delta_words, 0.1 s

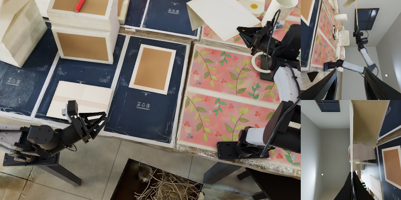R 334 732 629, -72 10 68, 8 99 -7, 2. L -144 793 311, 85 1 53, 1 -100 0, 44. Camera 1026, 1 90 43, 100 -1 0

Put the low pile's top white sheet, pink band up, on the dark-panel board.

R left 76 down 18 near 17 tipnear 1 ccw 10 tipleft 1 close 2 L tipaway 0 close 1
